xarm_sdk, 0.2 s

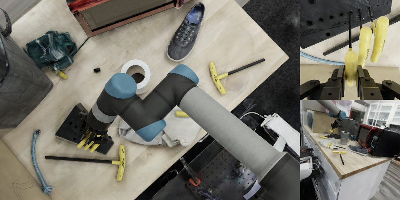R 623 342 148, -6 68 -73, -100 -7 1, 13. Camera 508 161 1154, 7 -5 -100, -67 -74 -1
arm.set_servo_cartesian([622.8, 342.5, 148.1, 179.0, 43.4, -86.6])
arm.set_gripper_position(133)

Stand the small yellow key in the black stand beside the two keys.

arm.set_servo_cartesian([622.9, 343.7, 145.6, 178.8, 43.4, -86.6])
arm.set_gripper_position(0)
